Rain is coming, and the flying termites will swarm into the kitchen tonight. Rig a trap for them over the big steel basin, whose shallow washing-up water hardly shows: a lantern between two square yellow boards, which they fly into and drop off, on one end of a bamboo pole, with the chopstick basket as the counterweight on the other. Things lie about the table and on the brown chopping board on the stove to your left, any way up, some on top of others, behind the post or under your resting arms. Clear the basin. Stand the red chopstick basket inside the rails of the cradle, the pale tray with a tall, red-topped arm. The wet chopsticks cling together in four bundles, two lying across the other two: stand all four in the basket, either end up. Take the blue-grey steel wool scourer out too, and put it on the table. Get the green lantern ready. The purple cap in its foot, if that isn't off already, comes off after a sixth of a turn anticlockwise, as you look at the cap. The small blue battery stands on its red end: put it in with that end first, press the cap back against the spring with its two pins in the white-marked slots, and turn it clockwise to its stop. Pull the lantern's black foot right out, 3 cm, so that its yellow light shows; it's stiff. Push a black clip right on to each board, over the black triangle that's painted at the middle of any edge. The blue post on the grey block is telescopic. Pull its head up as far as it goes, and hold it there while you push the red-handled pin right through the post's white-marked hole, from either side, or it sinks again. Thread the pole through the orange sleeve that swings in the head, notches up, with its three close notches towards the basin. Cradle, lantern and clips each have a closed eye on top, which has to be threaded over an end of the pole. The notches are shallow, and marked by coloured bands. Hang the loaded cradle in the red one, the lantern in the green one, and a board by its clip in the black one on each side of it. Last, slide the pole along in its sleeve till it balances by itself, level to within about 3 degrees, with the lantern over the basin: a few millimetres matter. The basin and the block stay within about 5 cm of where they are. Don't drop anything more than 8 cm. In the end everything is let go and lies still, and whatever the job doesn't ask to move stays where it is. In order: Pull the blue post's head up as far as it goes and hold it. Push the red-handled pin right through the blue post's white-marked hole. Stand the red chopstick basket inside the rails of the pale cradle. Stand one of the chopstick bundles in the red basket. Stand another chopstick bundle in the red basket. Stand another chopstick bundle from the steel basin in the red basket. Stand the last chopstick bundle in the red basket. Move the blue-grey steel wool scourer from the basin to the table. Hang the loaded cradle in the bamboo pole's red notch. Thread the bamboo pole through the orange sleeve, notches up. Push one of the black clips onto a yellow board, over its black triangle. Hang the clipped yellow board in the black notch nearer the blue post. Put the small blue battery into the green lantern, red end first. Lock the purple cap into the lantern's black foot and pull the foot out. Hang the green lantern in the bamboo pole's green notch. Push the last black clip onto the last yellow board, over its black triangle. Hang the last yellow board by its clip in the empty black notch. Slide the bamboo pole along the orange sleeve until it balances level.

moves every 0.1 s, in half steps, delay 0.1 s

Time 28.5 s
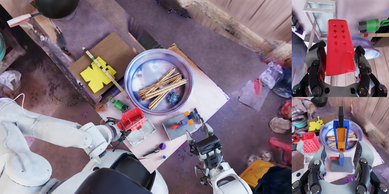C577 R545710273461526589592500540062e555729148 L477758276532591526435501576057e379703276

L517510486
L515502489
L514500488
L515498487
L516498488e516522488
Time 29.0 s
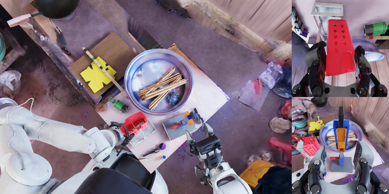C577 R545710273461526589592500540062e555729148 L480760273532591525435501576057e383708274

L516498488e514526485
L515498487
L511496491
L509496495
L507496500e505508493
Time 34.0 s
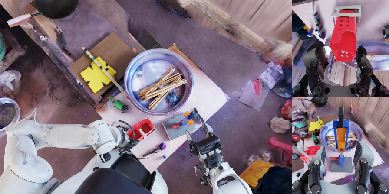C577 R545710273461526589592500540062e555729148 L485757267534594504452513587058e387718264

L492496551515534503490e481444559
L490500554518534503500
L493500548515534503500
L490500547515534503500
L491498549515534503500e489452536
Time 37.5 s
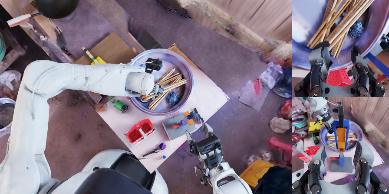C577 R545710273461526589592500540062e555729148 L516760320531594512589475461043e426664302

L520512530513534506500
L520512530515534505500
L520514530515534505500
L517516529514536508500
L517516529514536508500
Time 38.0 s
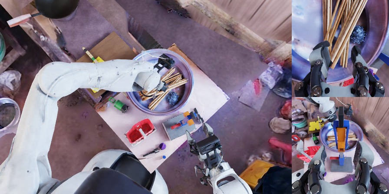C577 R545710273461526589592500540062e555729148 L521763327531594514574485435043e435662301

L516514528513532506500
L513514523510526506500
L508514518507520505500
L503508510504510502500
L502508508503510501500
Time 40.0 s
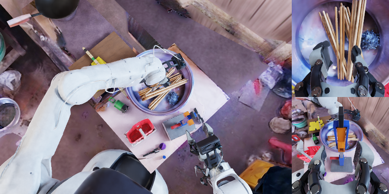C577 R545710273461526589592500540062e555729148 L526769336531594516545500411041e447668297

L509542504
L508532507
L507526505
L506520503
L504518502
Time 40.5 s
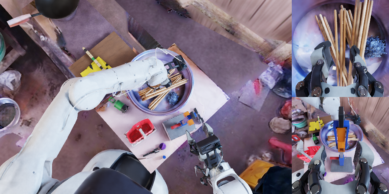C577 R545710273461526589592500540062e555729148 L528776337531594515545500411038e451675294

L505514504
L504514502
L504510502
L503510501
L504510502
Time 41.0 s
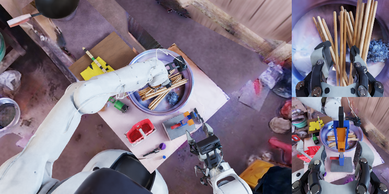C577 R545710273461526589592500540062e555729148 L529779338531594516545500411038e453678292

L503508501500500500462
L500502500500500500462
L499502498500500500476
L499502498500500500478
L499502498500500500478
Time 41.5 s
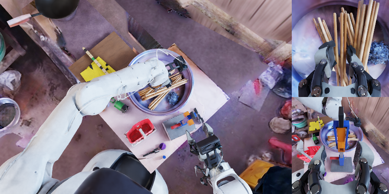C577 R545710273461526589592500540062e555729148 L530780338531594516545500411023e454679291

L499500498498500501478
hold
hold
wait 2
L500466496501502497490
L499432494501502495490
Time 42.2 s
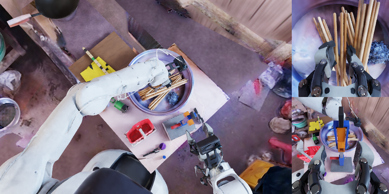C577 R545710273461526589592500540062e555729148 L529779337530594515545500411023e451675293

L497394495504506484490
L496380484505510476490
L489378476506512474490
L491378475505512472490e389444524
L480382470508512470490e377462515
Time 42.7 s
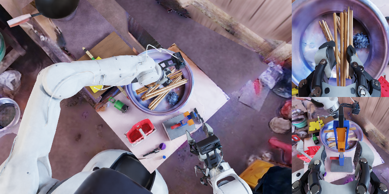C577 R545710273461526589592500540062e555729148 L527753333548586515537496407023e431659300

L474386462508510466490
L457400449510510465490
L443410445511506464490
L439438445510504469490
L443460449508504474490
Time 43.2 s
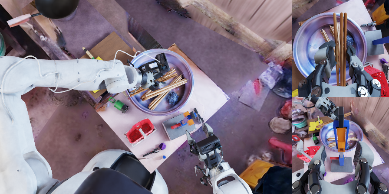C577 R545710273461526589592500540062e555729148 L517730321573566518529495404023e402654299

L446470455508502477490e406524469
L466480473504500486490e439520478
L465484472504500486490
L457476465510500481490
L442482455508498477490
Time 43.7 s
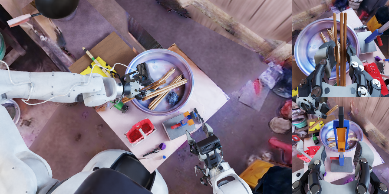C577 R545710273461526589592500540062e555729148 L506724312583551521526497404023e383657292

L462490469504500486490
L463492468505500485490
L459482457509500476490
L454490452506500478490
L458490450508500477490
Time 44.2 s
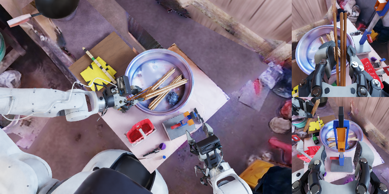C577 R545710273461526589592500540062e555729148 L496719302591534524525500403023e369661282

L459486445511502471490
L469496458506500478490
L473498458506500478490
L475488445513502470490
L474496434512502468490
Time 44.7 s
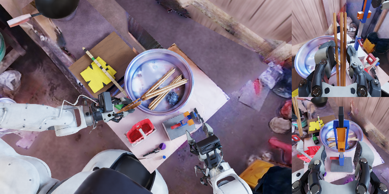C577 R545710273461526589592500540062e555729148 L489714290597506524524504403022e364665277

L478500434510502469490
L485502433512504468490e538542538
L489504433512504468490e546558540
L495506459505502481490
L498506464504504484490
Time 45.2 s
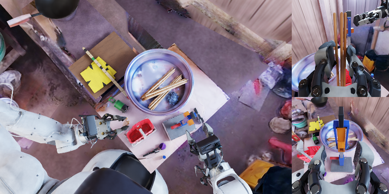C577 R545710273461526589592500540062e555729148 L485713275595477521524507403022e371673284

L496496465510502478490
L499500462509502479490
L500504477503502489490
L501502481504502491490
L499498482506500490490e503528494
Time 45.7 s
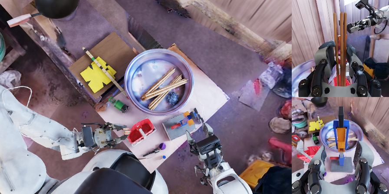C577 R545710273461526589592500540062e555729148 L485712268591462518523510403022e378682287

L500500484506500490490e500530488
L499500487504500491490
L499498487504500491490
L499498487504500491490
L499500487504500491490
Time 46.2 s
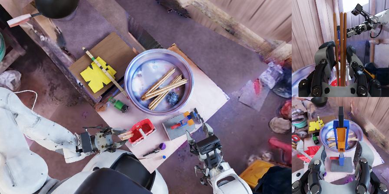C577 R545710273461526589592500540062e555729148 L484711263587454517524511404022e379687285

L501500490503502494490e490520483
L502500496e486512483
L499502505
hold
hold
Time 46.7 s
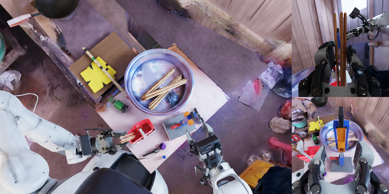C577 R545710273461526589592500540062e555729148 L484711262586451515523511403022e379691284

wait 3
L501516502
L499534503503498501490
L502548499
L503550498e500538477
L505554497e499544470
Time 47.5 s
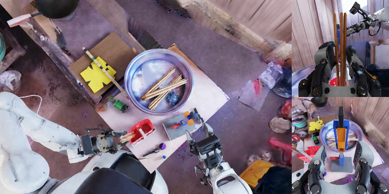C577 R545710273461526589592500540062e555729148 L485719262586451514524513404022e381695282

L503560501
L505564497
L508566498
L510564497e511548466
L508558498e503544461
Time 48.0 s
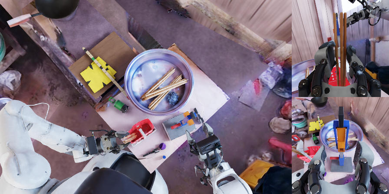C577 R545710273461526589592500540062e555729148 L486734262586451514524513404022e384705277

L503542501
L502534499
L503530498
L504528500e498522473
L503522498e494520469
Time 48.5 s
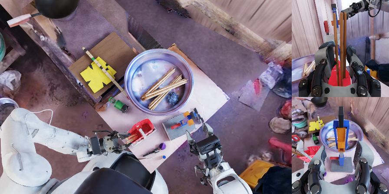C577 R545710273461526589592500540062e555729148 L487743262586451514524513404022e385712272

L501520502
L502512499
L502508496
L501512497e495512480
L501516497e494516473
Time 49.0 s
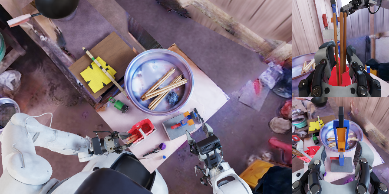C577 R545710273461526589592500540062e555729148 L487746262586451515524513404022e385714268

L501514502
L502508499
L502504499
L501504497
L501504497
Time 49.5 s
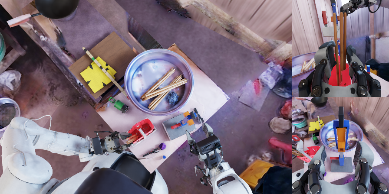C577 R545710273461526589592500540062e555729148 L487747262586451515524513404022e385716265

L501504497
L501504497
L501504497
L502504499
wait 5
L500504500498500501519
L500504500498500501519
L500502500498500501516
L499496498
L499496498
hold
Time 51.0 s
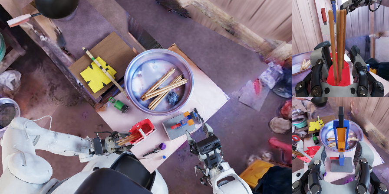C577 R545710273461526589592500540062e555729148 L487748262586452516524512404040e385716265

hold
hold
hold
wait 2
L500500500500500500478
L500500500500500500478
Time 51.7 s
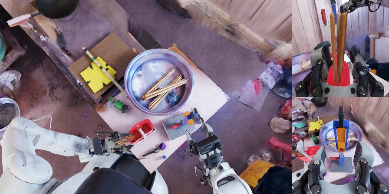C577 R545710273461526589592500540062e555729148 L487748262586451516524512404036e385716265

L500500500500500500486
hold
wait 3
L502500499
L504498495
L505498493
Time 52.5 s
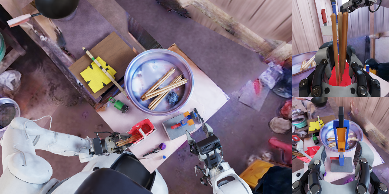C577 R545710273461526589592500540062e555729148 L487748262586451516524512404020e385717265

L506498490
L505498493502500499522e495506482
L503498494502500499522e493506483
L499498503500498500515
L501498502
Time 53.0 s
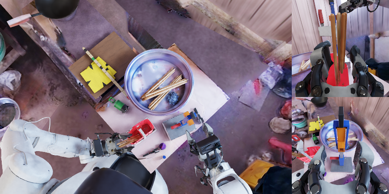C577 R545710273461526589592500540062e555729148 L488748261586452515524512404041e384717263

hold
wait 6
L475514496
L448530490
L455532494
L463528496506504506500e482498480
